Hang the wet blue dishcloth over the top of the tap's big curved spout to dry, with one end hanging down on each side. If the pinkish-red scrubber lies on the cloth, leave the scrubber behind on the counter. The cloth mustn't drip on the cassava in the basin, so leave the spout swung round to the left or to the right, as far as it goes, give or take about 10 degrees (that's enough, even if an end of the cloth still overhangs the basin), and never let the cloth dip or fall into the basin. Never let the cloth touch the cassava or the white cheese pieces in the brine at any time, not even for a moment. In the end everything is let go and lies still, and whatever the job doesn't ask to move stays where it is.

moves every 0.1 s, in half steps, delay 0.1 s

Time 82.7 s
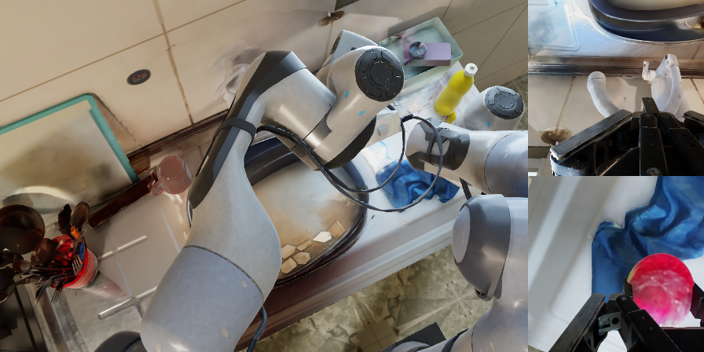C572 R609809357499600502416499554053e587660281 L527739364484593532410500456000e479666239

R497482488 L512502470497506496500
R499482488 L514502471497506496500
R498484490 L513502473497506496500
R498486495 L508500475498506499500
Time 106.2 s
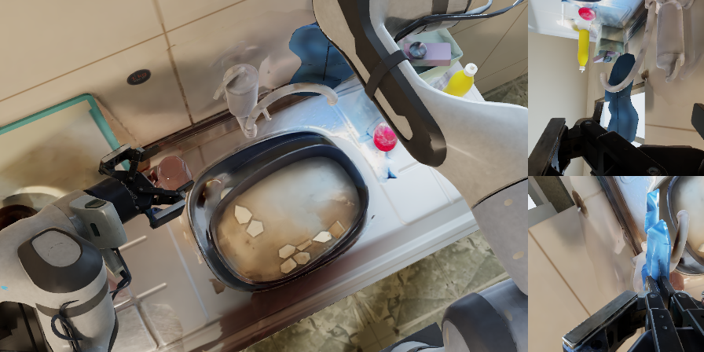C572 R533702384483597515500515401009e578651259 L469724330564547561430501572085e474649189

R503492495503504495492
R504490495504506495492
R506490496504506495492
R506490496504506495492
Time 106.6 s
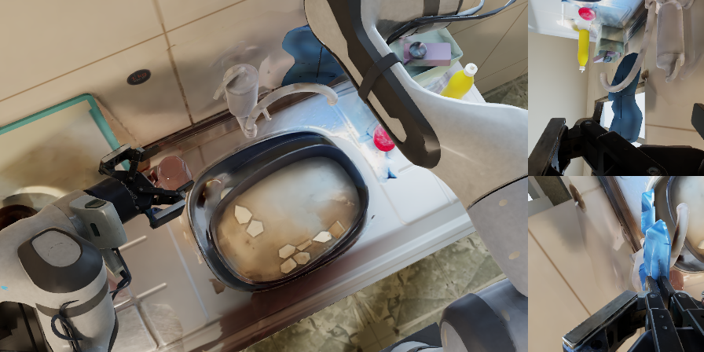C572 R530703384483597515500515401009e578651260 L469724330564547561430501572085e474649189

R512490494503504495492
R515490496503504493492
R520490496503504493492
R523490498503504493492
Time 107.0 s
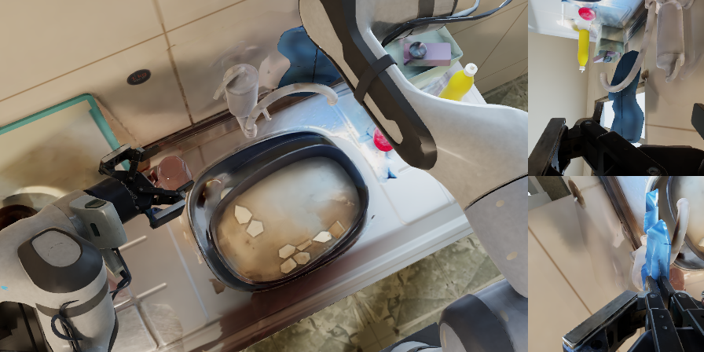C572 R528703383482597515500515401009e578651260 L469724330564547561430501572085e474649189

R523488498503504493492
R525488499503504493492
R521488497503504495492
R517488497
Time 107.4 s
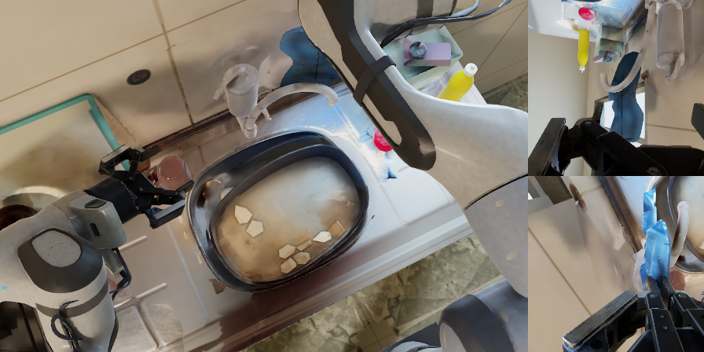C572 R529703384484598516499516401009e578651260 L469724330564547561430501572085e474649189

R512488494
R508490493
R503496493
R501500494
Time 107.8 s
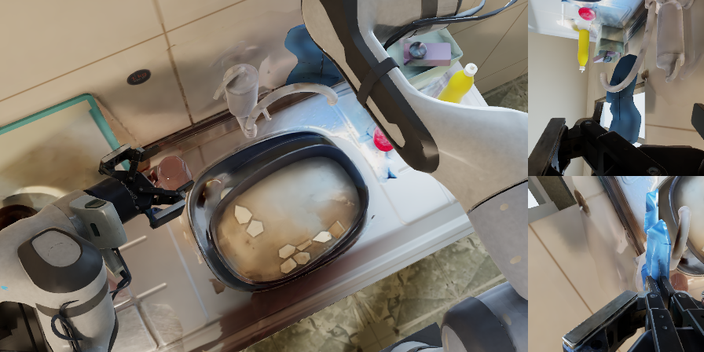C572 R531701384485597517498517402009e578651259 L469724330564547561430501572085e474649189

R501506494
R501506494
R500506496
R501504498
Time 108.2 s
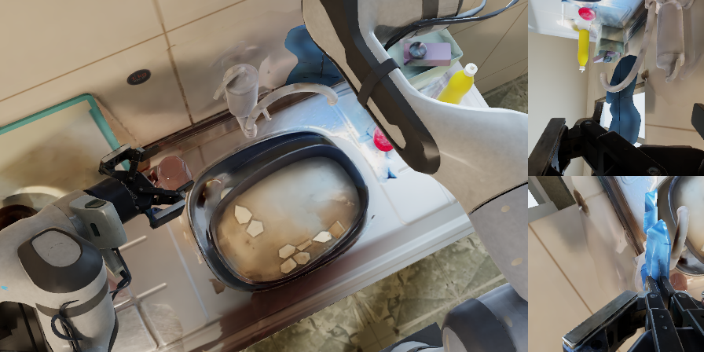C572 R531701383486597517498517401009e578651259 L469724330564547561430501572085e474649189

hold
hold
hold
hold
hold
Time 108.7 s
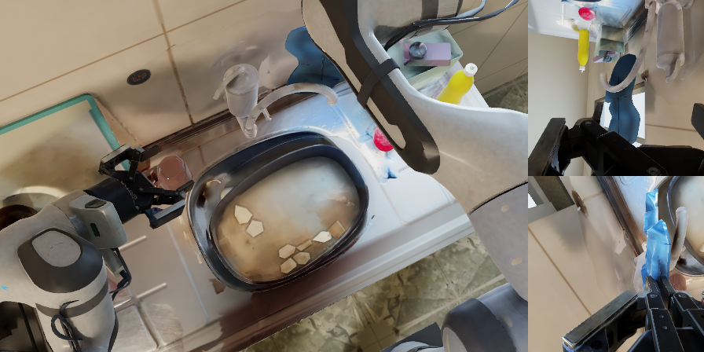C572 R531702383486598517498517401009e578651259 L469724330564547561430501572085e474649189

hold
hold
hold
hold
hold
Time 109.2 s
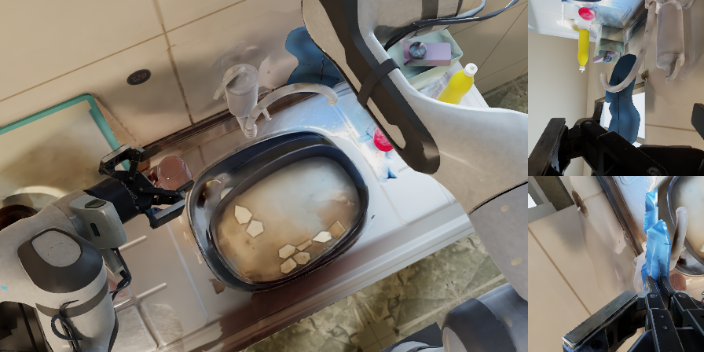C572 R531702383486598517498517401009e578651258 L469724330564547561430501572085e474649189

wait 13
R498502490
R498504481
R494510457500496500492
R491516436
R489522417503494499492
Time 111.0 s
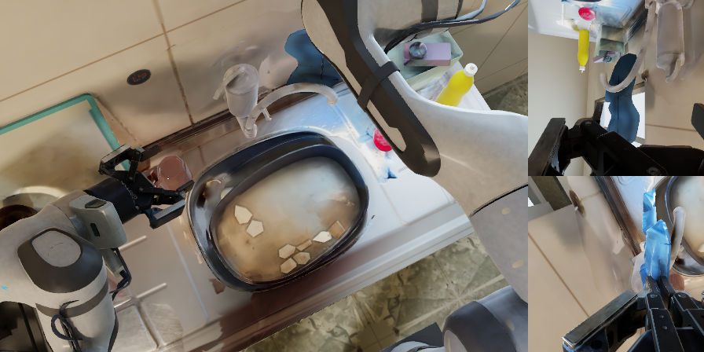C572 R531702381486598516499516401009e579651257 L469724330564547561430501572085e474649189

R487524407504492500492
R490528406505492498492
R493532408505492498492
R495540413506492496492
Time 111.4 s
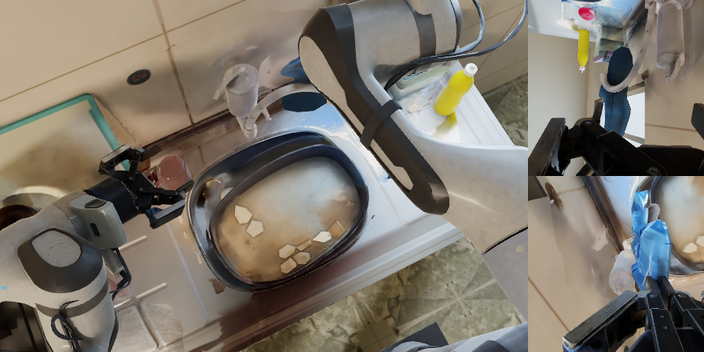C572 R528705369486598514504515401009e582649248 L469724330564547561430501572085e474649189

R498546417507492495492
R501556423505492494492
R502562428506492492492
R502568436506492492492
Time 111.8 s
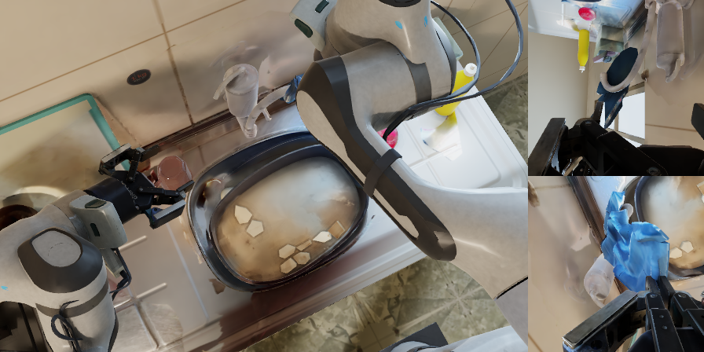C572 R528712357488598514509515402009e586649238 L469724330564547561430501572085e474649189

R503572444507494490492
R503578453507496490492
R501582461507496490492
R500586471514498489492
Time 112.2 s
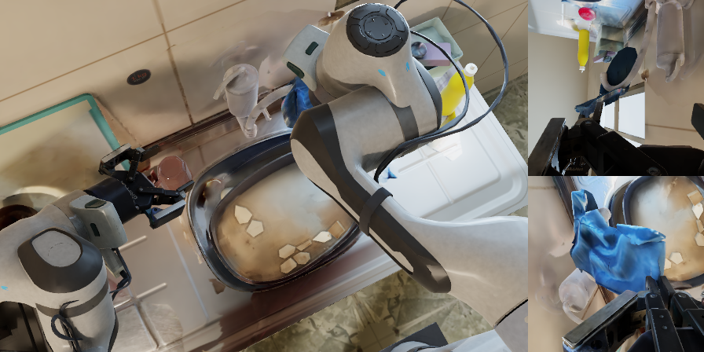C572 R528723349492599514514515402009e588649233 L469724330564547561430501572085e474649189

R501586480520498490492
R501584489531500491492
R503580495538500494492
R504554495530502497492
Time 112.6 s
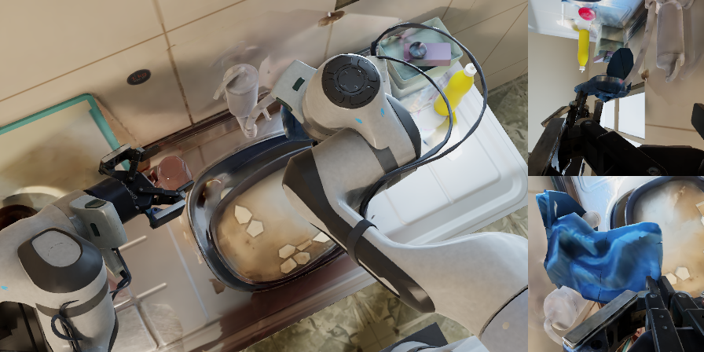C572 R527736348498597523516523404009e588649230 L469724330564547561430501572085e474649189

R509544500534502499492
R514534509537502498492
R513530515537502498492
R512530512534502499492
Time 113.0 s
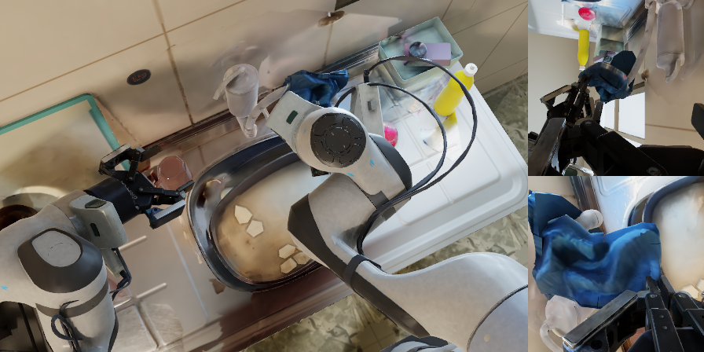C572 R527744348500592539517539409009e587650227 L469724330564547561430501572085e474649189

R510524511529502500492
R510516511526502501492
R510510511522502500492
R510506511521502499492
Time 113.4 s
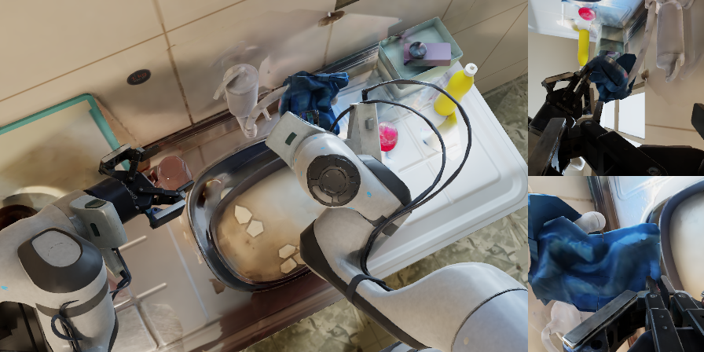C572 R527749350500586551517550415009e584650226 L469724330564547561430501572085e474649189

R507506512520502501492
R507508512520502501492
R507506512517502502492
R507502508513502502492
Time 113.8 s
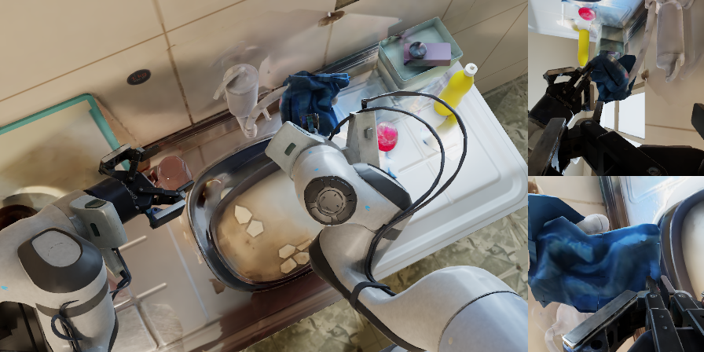C572 R527751351501581558517557420009e581650225 L469724330564547561430501572085e474649189

R506498505508502502492
R503494504
R503492504
R503492504
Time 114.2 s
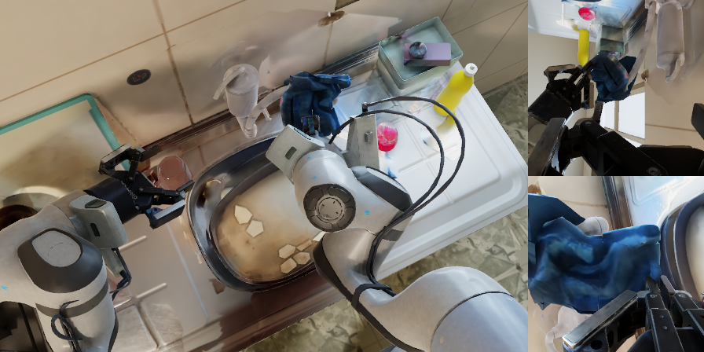C572 R528752352501580560516559421009e578650225 L469724330564547561430501572085e474649189

R504494502
R504494500
R503496499
R503496499
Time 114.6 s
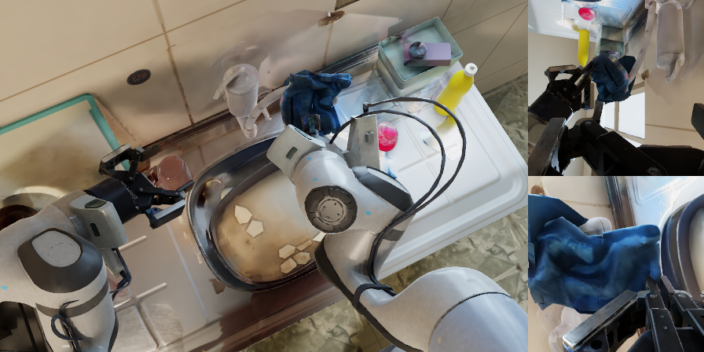C572 R528752352501579561516560422009e578651224 L469724330564547561430501572085e474649189

hold
hold
hold
hold
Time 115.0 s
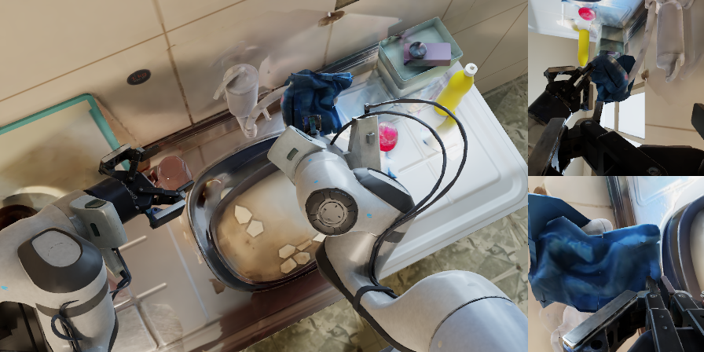C572 R528751352501579562516561422009e578651223 L469724330564547561430501572085e474649189

hold
hold
hold
R500502500500500500514
hold
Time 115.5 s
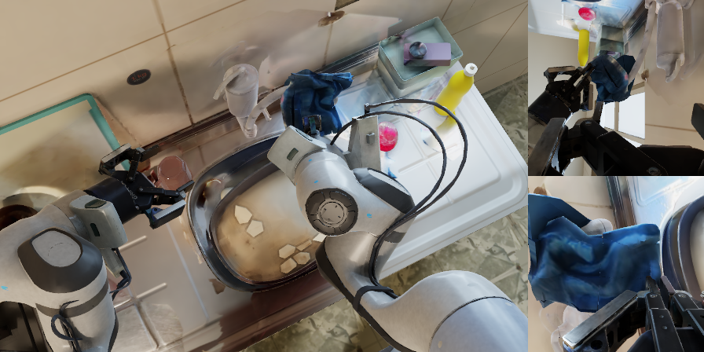C572 R528751352501579562516561422009e578651223 L469724330564547561430501572085e474649189

hold
R498502499498500499493
R498502499498500499487
R498500499498500499488
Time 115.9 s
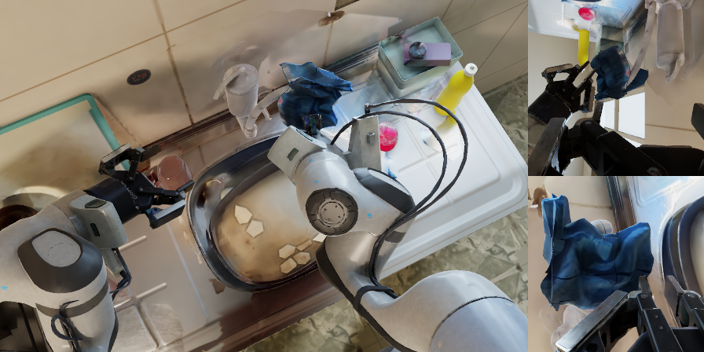C572 R528751352501578562515561422017e578651223 L469724330564547561430501572085e474649189

hold
hold
hold
hold
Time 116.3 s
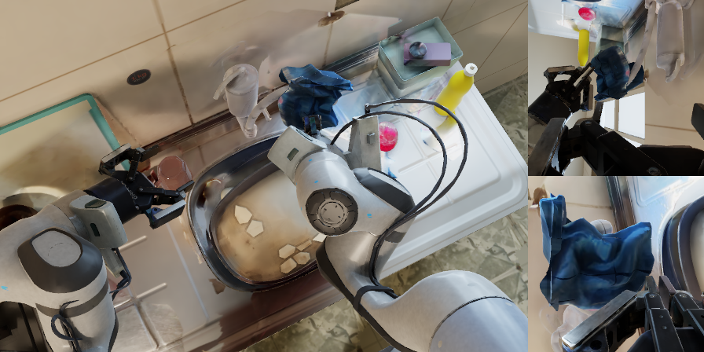C572 R528751352501578562515561422010e578651223 L469724330564547561430501572085e474649189

hold
hold
hold
hold
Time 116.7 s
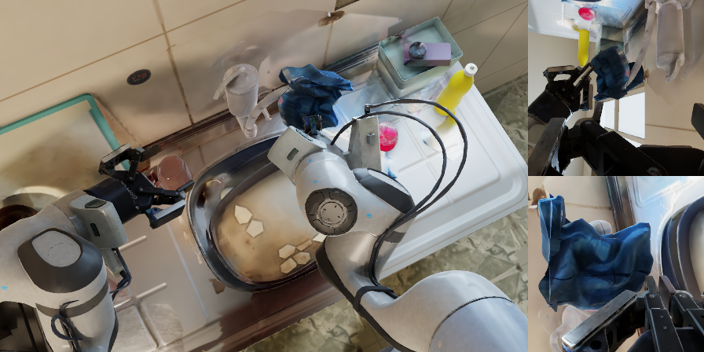C572 R528751352502579562516561422010e578651223 L469724330564547561430501572085e474649189

R497498501499500502516
R499500502499500502516
R499500502499500502516
hold
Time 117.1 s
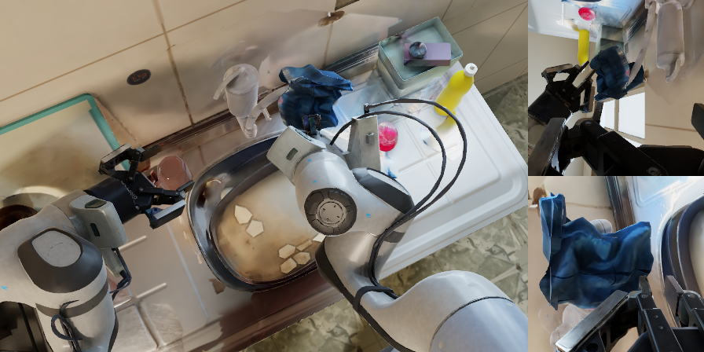C572 R528751352502579562516561422024e578651223 L469724330564547561430501572085e474649189

hold
hold
hold
hold
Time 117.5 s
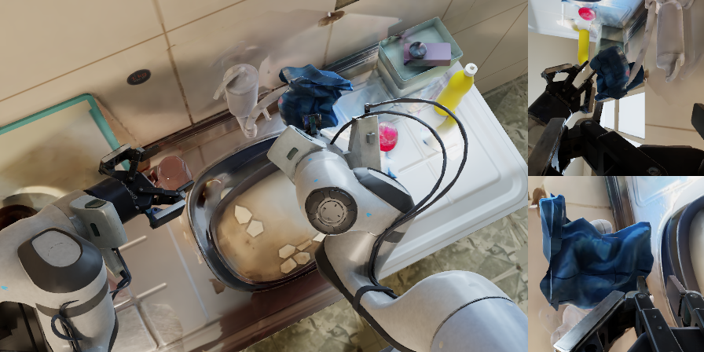C572 R528751352502579561515561422026e578651223 L469724330564547561430501572085e474649189

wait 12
R498500495
R500498491
R500492469
R502486450
R514474425501500498510
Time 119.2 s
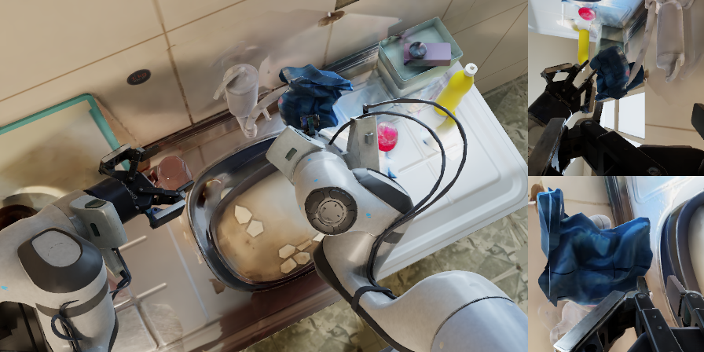C572 R526751351500579561515560421026e579651222 L469724330564547561430501572085e474649189

R529462407504502495510
R554438393506502496532
R573422384509504495523
R588414382508504497540
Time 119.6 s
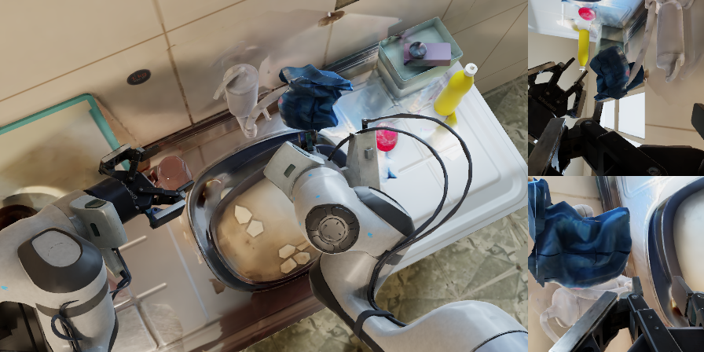C572 R526748341499581559516558420042e587654213 L469724330564547561430501572085e474649189

R593414385508504497531
R582430404507502499530
R568448424508502502523
R550472451506502501510
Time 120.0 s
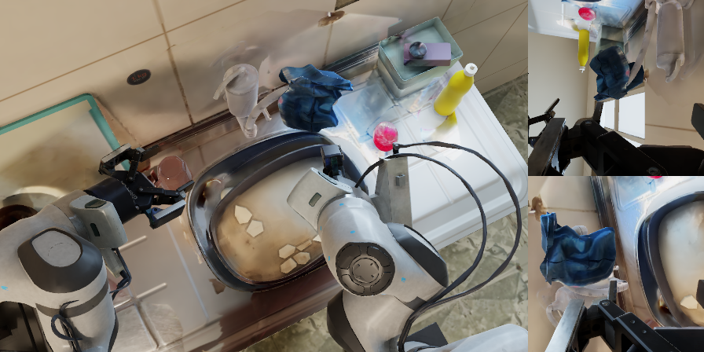C572 R535736327500580560517559421083e604665195 L469724330564547561430501572085e474649189

R536490471504504500500e543552461
R527498484
R520502492
R519498493
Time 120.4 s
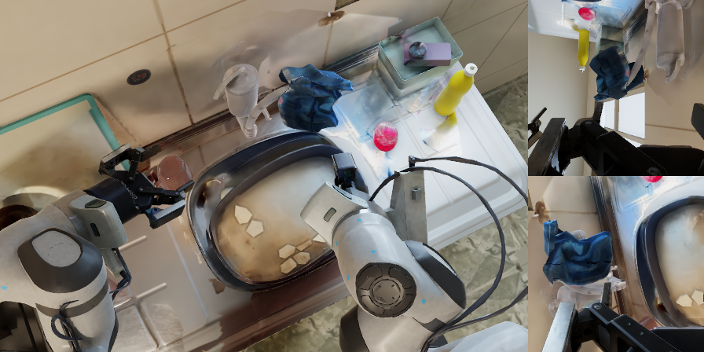C572 R538734323499580560516560421088e611672190 L469724330564547561430501572085e474649189

R519498493504504497500
R518496495504504497500
R515494496505504498500
R512494499505502498500
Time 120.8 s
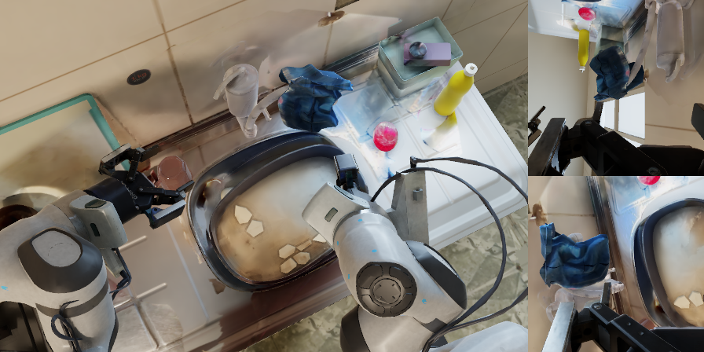C572 R540734323500580560516559421088e611672189 L469724330564547561430501572085e474649189

R507494499
R504498500
hold
hold
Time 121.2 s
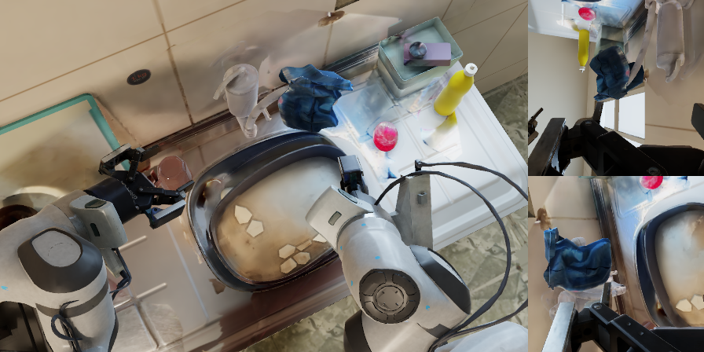C572 R541733322501579562516561422088e612674188 L469724330564547561430501572085e474649189

hold
R497500501
hold
hold
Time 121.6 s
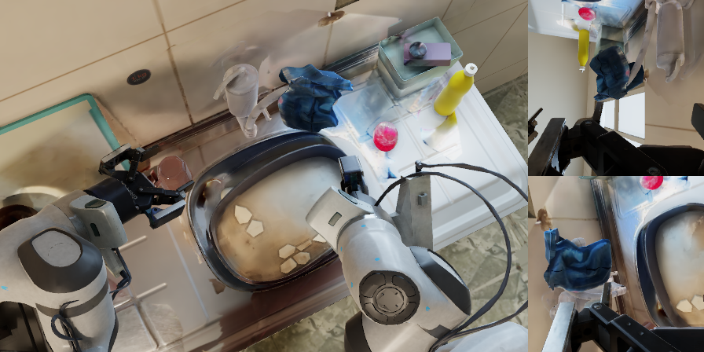C572 R541734322501579562516561422088e613675188 L469724330564547561430501572085e474649189

hold
hold
hold
hold
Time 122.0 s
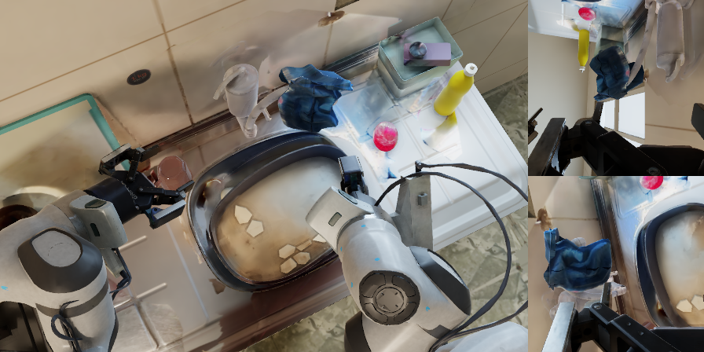C572 R541734322501579562516561422088e613675188 L469724330564547561430501572085e474649189

hold
hold
hold
hold
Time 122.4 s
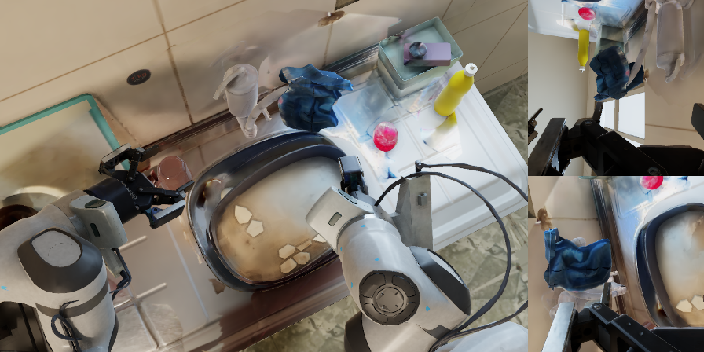C572 R541734322501579562516561422088e613675188 L469724330564547561430501572085e474649189

hold
hold
hold
hold
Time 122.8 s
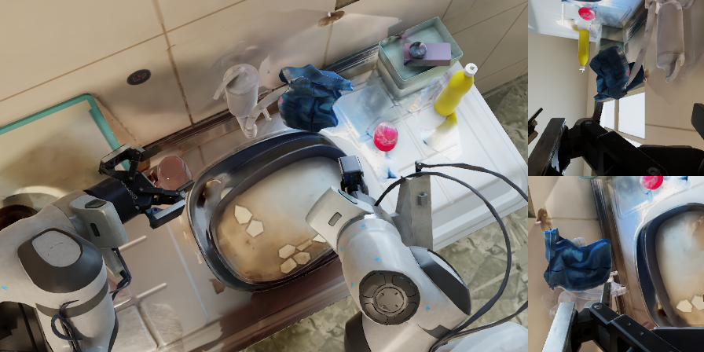C572 R541734322501579562516561422088e613675188 L469724330564547561430501572085e474649189

done
